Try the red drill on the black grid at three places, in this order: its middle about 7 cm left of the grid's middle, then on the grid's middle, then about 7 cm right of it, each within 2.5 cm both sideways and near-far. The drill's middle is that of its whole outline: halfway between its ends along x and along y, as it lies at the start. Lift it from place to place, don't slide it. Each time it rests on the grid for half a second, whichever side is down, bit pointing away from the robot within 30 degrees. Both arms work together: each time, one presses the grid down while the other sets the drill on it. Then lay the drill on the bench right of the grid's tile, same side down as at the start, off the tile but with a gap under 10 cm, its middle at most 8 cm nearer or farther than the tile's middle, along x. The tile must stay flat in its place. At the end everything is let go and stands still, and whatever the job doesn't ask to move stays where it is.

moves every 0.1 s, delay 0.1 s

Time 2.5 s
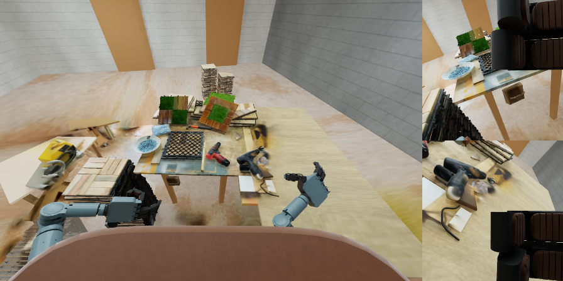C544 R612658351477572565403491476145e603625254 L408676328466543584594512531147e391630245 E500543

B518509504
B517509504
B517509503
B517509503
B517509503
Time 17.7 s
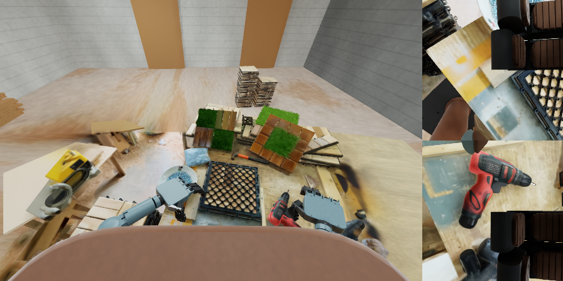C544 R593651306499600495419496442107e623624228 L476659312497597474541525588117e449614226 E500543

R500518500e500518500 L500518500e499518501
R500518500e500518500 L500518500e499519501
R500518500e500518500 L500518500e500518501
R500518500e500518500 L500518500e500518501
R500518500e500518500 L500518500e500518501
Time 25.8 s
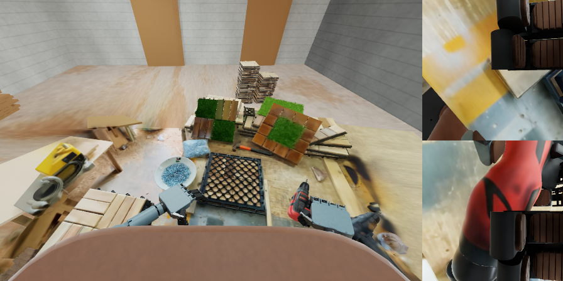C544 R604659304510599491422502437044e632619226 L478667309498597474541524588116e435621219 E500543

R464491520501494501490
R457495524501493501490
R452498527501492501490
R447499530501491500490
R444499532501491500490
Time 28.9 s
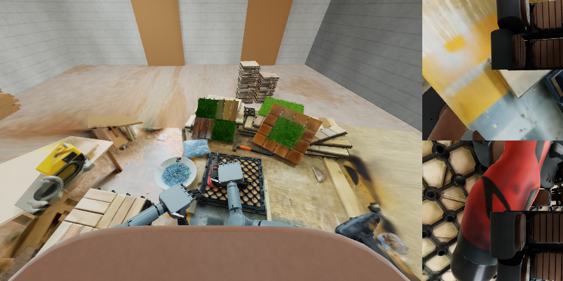C544 R519667352510599499462503408043e576617266 L478667309498597474541524588116e435621219 E500543

hold
hold
R500500499499499500540
R501500499499499500540
R501500499500500500540
R502499498500500500523
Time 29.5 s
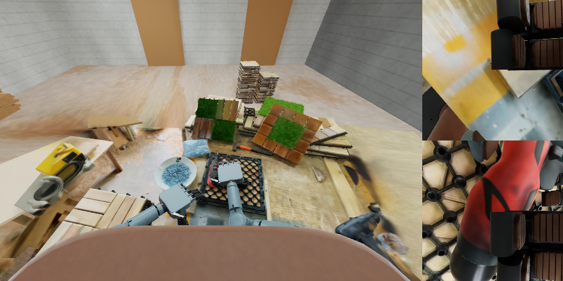C544 R519666352510599498462502407079e577617266 L478667309498597474541524588116e435621219 E500543

R502499498500500500513
R502500499500500500505
hold
hold
hold
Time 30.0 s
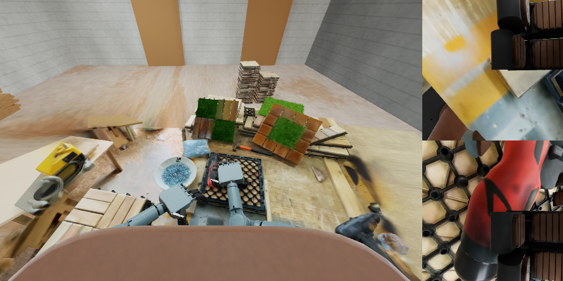C544 R519666351510599499463503407091e577617266 L478667309498597474541524588116e435621219 E500543

hold
R499501499500500499460
R497502499500500500460
R496502499500500500466
R497502499500500499475
R497502499500500500487
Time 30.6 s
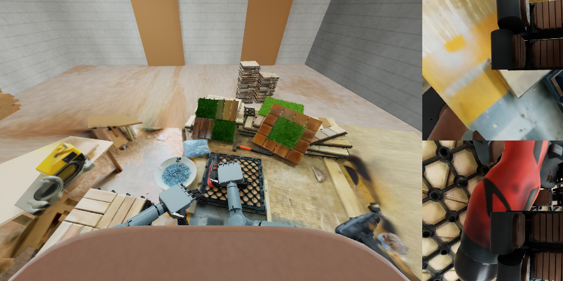C544 R519666352511599499462503408047e576617266 L478667309498597474541524588116e435621219 E500543

R498502499500500500487
R499498499499500500487
R500495500
R500489500
R501484500
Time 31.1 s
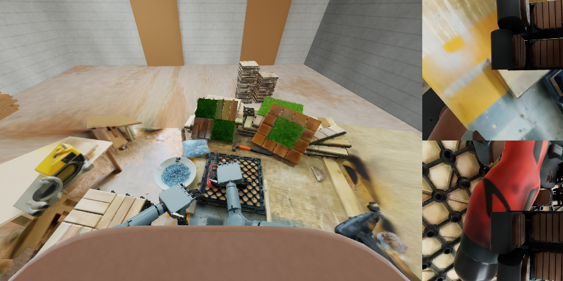C544 R518665351512599497462502407047e577617266 L477667309498597475541524588116e435621219 E500543

R506483500
R512483500
R519487499
R523492499
R524499499
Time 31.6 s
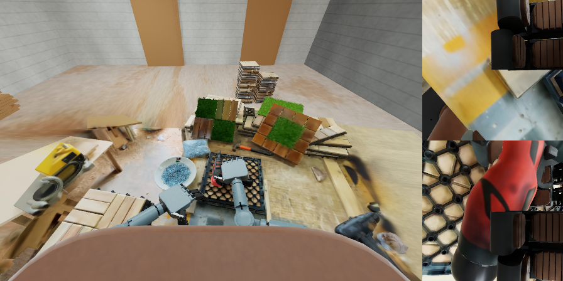C544 R526658350512599497463502407046e586619266 L478667309498597474541524588116e435621219 E500543

R525505499
R522509499
R519511499
R512513500
R505513500
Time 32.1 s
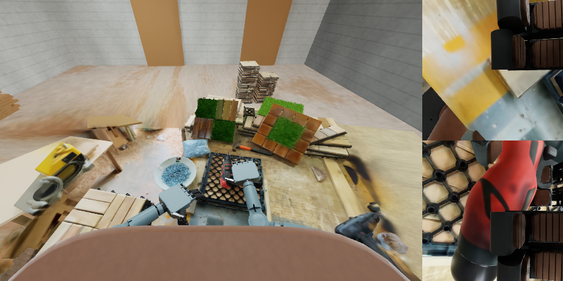C544 R536663350511599497462502408046e595621264 L478667309498597474541524588116e435621219 E500543

R502511500
R501510500
R500507500
R500505500
R499503500
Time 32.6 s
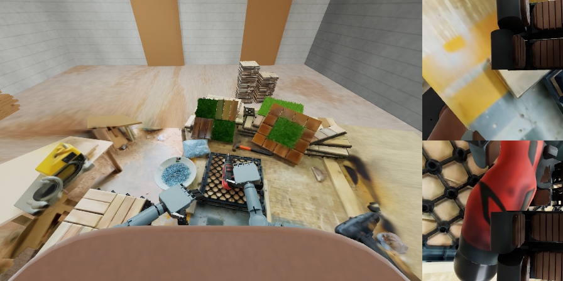C544 R537666350511599499462503408045e595621264 L478667309498597474541524588116e435621219 E500543

R500502500
hold
hold
hold
hold
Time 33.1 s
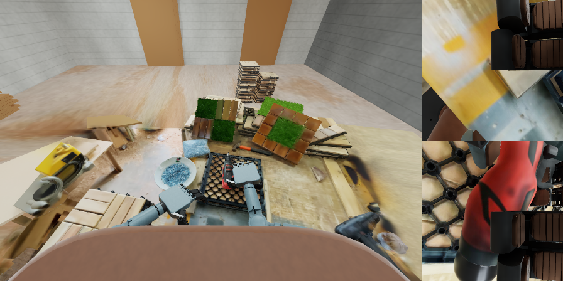C544 R537666350511599499462503408045e595621264 L478667309498597474541524588116e435621219 E500543

hold
hold
hold
hold
R500500499500500500540
R501500498500500500540
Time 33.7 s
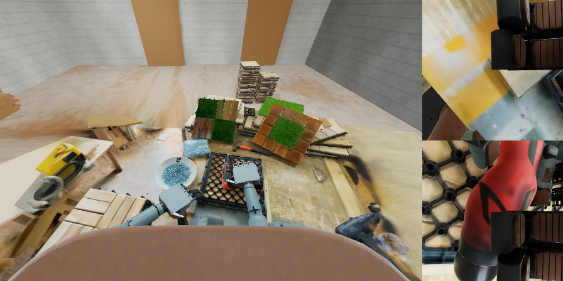C544 R537666350511599499462503408051e595621264 L478667309498597474541524588117e435621219 E500543

R501500498500499500540
R502499499500500500522
R502499499500500500510
R501500498
R501500499
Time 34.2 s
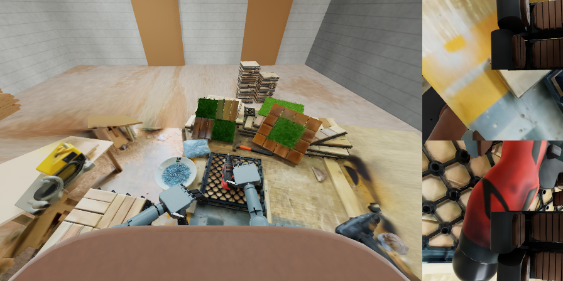C544 R537666349511599498462502407091e596622264 L478667309498597474541524588117e435621219 E500543

hold
hold
hold
R499501500500500500460
R497502499500500500460
R496502498500500500466
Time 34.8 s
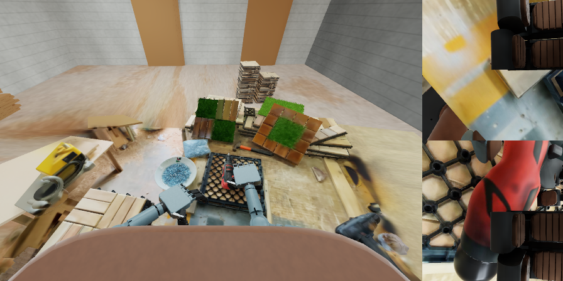C544 R537666349511599498462503407048e596622263 L478667309498597474541524588117e435621219 E500543

R496502498500500500475
R497502499500500500487
R498502499500500500487
R499498499500500500488
R499494499
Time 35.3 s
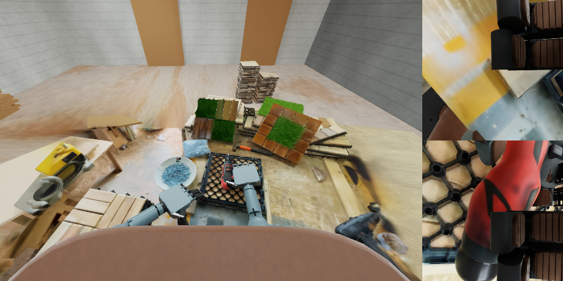C544 R536666349511599499462503408046e595622263 L478667309498597474541524588116e435621219 E500543

R500489500
R500485501
R506483501
R512483501
R518488502
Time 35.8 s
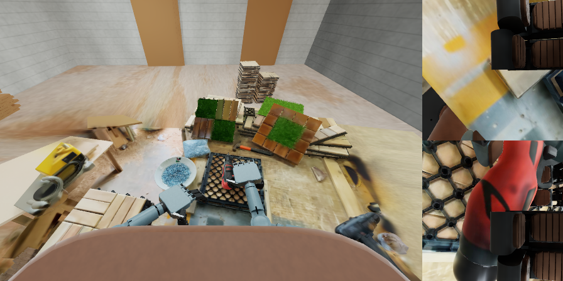C544 R538659348512599498463502407046e599622263 L478667309498597474541524588116e435621219 E500543

R522492502
R525499502
R525505502
R522509502
R519512502
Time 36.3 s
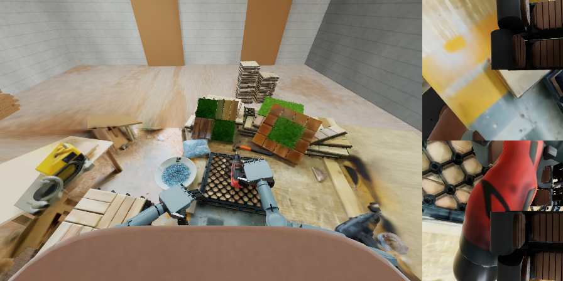C544 R551660349511599498462502407046e609622262 L478667309498597474541524588116e435621219 E500543

R512513501
R506513501
R501512500
R501510500
R500508500
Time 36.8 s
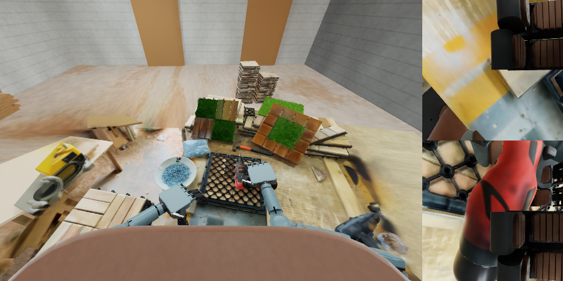C544 R554665350510599498462502408045e611621261 L478667309498597474541524588116e435621219 E500543

R500506500
R500504500
R500502500
hold
hold
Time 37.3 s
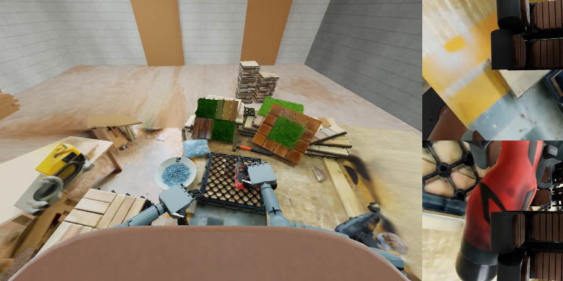C544 R554666350510599499462503408045e611622261 L478667309498597474541524588116e435621219 E500543

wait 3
R501501500500500500540
R501501499500500500540
R501500498500500500540
R502499498500500500522
R502499499500500500510
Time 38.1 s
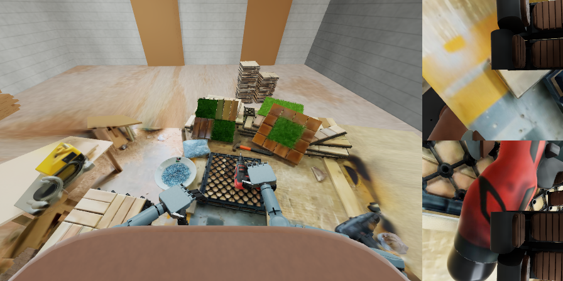C544 R554666349510599499462503407090e611622261 L478667309498597474541524588116e435621219 E500543

R502500499
hold
hold
hold
hold
R498501499500500500460
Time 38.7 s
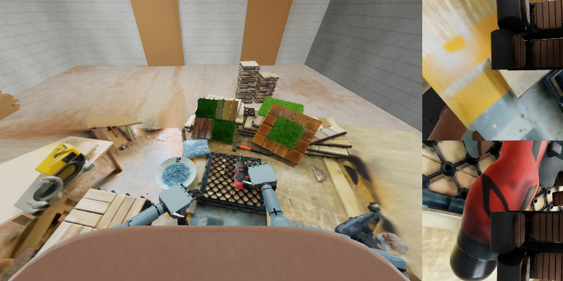C544 R554666349511599499462503407091e612622260 L478667309498597474541524588116e435621219 E500543

R496502498500500500460
R496502497500500500466
R496502497500500500475 Le493504500
R497502498500500500487 Le491504500
R499502499500500500487
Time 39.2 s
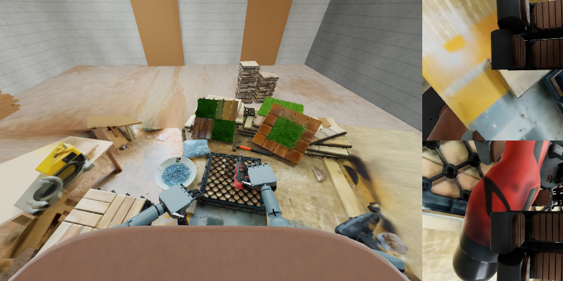C544 R553666348511599499462503408046e611622260 L478667309498597474541524588116e434622219 E500543

R499498500500500500487
R499494500
R501489499
R503484499
R517483499499500502490
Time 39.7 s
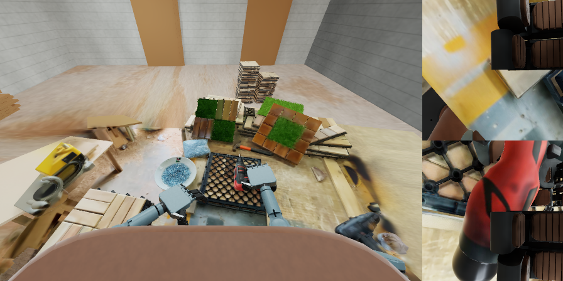C544 R553663347512599498463503407046e614621259 L477667309498597474541524588116e433622219 E500543

R531483498
R548488496499502502490 Le493503500
R557493495499502503490 Le493503500
R565499495499502502490 L500499500
R568502494499502501490 L500496500
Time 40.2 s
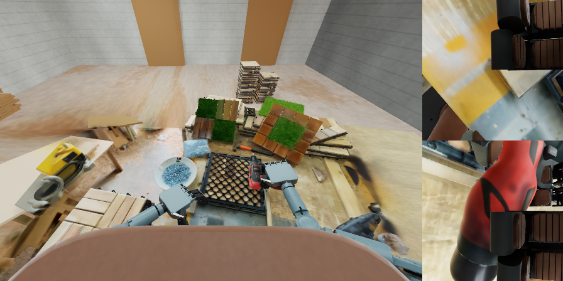C544 R577658345506600495461498408046e632616252 L478667309498597474541525588117e432623218 E500543

R566508494499502501490 L499492499
R562512495499502501490 L498489498
R549516496499502500490 L495486497
R537517497499502500490 L493483496
R519517498 L491482495
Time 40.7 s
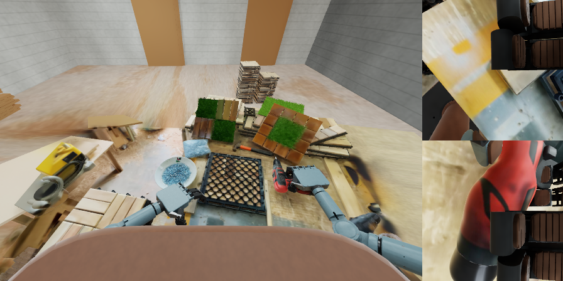C544 R605665342502600493458495409046e648606244 L476661307498596474541525588117e431622217 E500543

R506517499 L490482494
R501515500 L490483493
R500512501 L490483493
R500508501 L491485494
R500506500 L492487495
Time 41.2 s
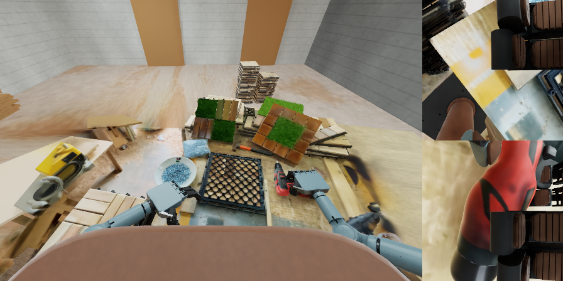C544 R607671342502600494457495410046e648606244 L470652304498597474541525588117e430623215 E500543

R500504500 L494491497
R500502500 L496494498
L499497499
hold
hold
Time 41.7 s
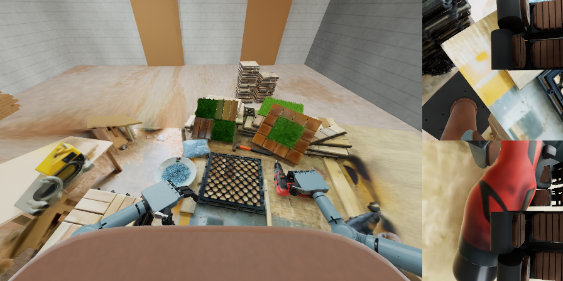C544 R607671343502600494457496410045e647607245 L468649303497597474541525588117e429623214 E500543

hold
R501501500500500500540
R501501499500500500540
R502500498500500499540
R503500498500500500537
